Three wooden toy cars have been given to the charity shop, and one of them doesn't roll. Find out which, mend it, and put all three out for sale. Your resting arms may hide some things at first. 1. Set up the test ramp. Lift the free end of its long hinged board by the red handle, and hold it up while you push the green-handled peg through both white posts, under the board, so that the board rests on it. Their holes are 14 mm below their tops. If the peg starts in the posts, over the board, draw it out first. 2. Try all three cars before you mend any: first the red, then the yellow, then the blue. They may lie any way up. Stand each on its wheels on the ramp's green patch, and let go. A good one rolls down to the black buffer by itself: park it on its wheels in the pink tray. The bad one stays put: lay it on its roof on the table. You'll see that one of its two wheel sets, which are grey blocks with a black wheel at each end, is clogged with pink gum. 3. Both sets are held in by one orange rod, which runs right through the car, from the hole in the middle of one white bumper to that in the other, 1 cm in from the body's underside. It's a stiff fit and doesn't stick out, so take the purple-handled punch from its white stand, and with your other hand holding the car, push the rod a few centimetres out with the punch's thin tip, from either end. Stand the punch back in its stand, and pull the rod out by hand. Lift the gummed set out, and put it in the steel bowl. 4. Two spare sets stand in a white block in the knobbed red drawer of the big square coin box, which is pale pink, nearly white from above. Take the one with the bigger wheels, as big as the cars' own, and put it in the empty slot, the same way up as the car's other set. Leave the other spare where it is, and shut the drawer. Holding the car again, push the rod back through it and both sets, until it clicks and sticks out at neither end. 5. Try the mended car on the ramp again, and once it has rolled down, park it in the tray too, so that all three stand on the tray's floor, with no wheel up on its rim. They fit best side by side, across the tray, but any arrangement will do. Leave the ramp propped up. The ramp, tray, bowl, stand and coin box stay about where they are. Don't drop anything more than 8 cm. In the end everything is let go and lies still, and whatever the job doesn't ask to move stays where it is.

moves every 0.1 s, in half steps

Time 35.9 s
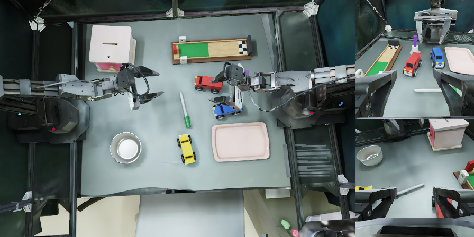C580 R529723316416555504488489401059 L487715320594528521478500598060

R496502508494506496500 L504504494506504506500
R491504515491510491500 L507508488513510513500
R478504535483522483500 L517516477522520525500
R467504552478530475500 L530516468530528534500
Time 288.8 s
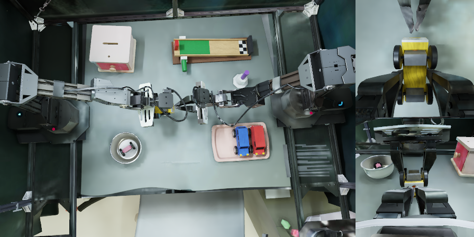C580 R498736304406534495506500400000 L484745303542591504493499600036

R490502497
R490502497
R492504499
R492504501
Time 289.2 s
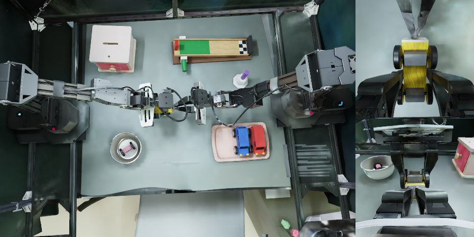C580 R496736303406534494506500400000 L484745303542591504493499600036

R490504501
R492504501
R490502501
R492502501
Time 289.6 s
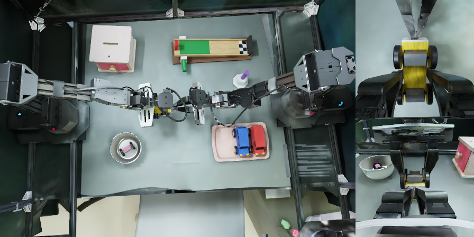C580 R495737303406534495506500400000 L483745303540591504493499600036

R494500502 L506498500
L506498500
R496498502 L508496501
R496498502 L506498500
R496498502 L508496501
R496498502 L508496501
R496498502 L508496501
R506494502 L508496501
R518490503 L508496501
R534484504 L508496501
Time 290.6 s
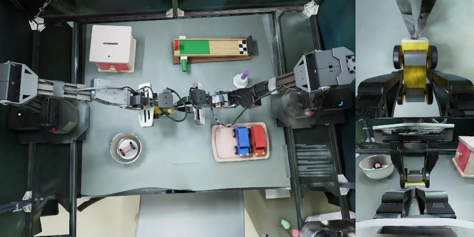C580 R496737303406534495506500400000 L484745303541591504493499600036

R546478505 L504498500
R528484504
R508496502
R496504502
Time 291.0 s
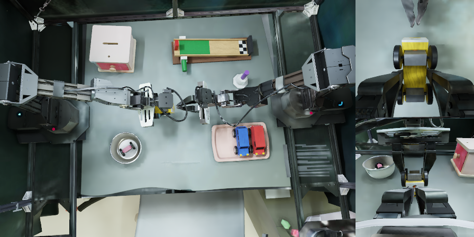C580 R500735304406534495506500400000 L484745303542591504493499600036

R490506501
R492504501
R496502502
hold
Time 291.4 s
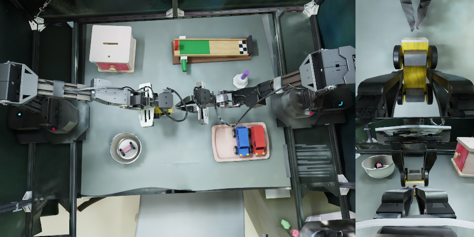C580 R498736304406534495506500400000 L484745303542591504493499600036

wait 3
R496500502
R492502501
R492504501
R492504501
R490502501
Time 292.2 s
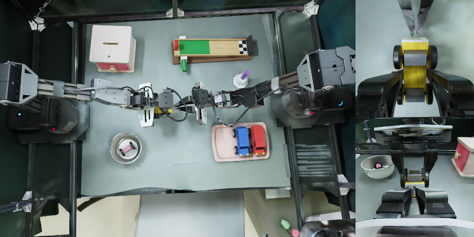C580 R497736303406534495506500400000 L484745303542591504493499600036

R490502501
R492504501
R492504501
R492504501
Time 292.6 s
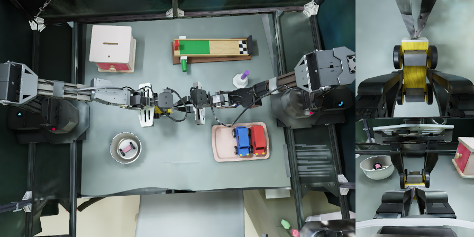C580 R496737303406534495506500400000 L484745303541591504493499600036

R492504501
R492502501 L504498498
R494498502 L506496500
R496498502 L508496501
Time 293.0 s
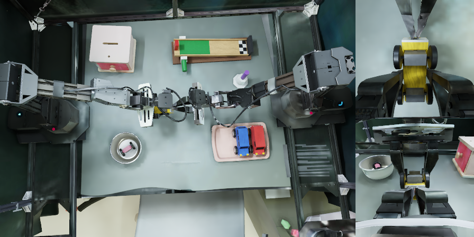C580 R495737303406534495506500400000 L483746303540591504493499600036

R496498502 L508496501
R496498502 L508496501
R496498502 L508496501
R496498502 L508496501
R496498502 L508496501
L508496501
R506494502 L508496501
R516490503 L508496501
R532476504 L508496501
R546462505 L506496500
R542466505 L504496500
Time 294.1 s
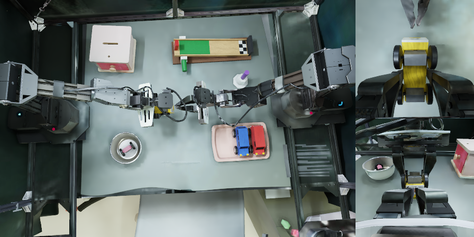C580 R499733303406534494506500400000 L484745303542591503493499600036

R532474504
R520490503
R512496503
R508500502
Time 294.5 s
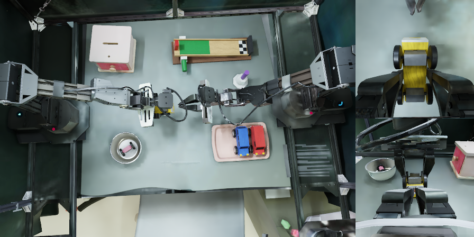C580 R501731304406534494506500400000 L484745303542591504493499600036

R508500502
R508500502
R508500502
R508500502
R506498502
R504500502
hold
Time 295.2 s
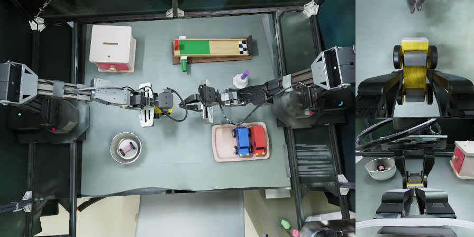C580 R502731304406534494506500400000 L484745303542591504493499600036

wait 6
R512490501498504506514 L500484500
R522482501495506512510 L500470498498500500490
R547460489494506528532 L504442494497500492490
R568442476495502540524 L508422493495500486490
